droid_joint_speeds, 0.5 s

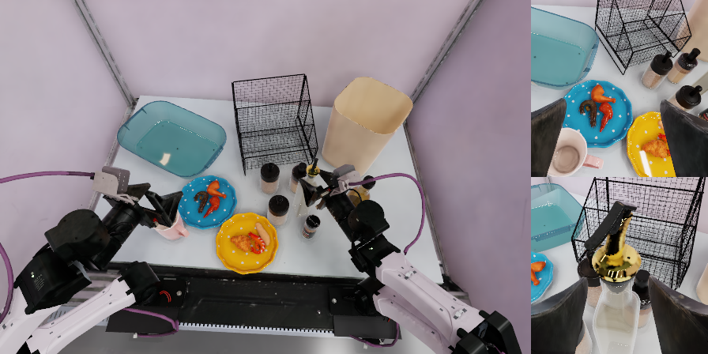R joints 31 48 18 33 0 -1, 277 -131 226, 85 52 7, 53 -85 0, 55. L joints -44 19 47 -37 -26 -15, 175 226 305, 94 -32 -13, -30 -94 19, 86. Camera -114 -8 864, 51 0 -86, 4 -100 2

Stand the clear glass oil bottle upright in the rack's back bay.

[0.00, 0.00, 0.00, 0.01, 0.00, 0.00, 0.82, 0.00, 0.00, 0.00, 0.00, 0.00, 0.00, 0.00]
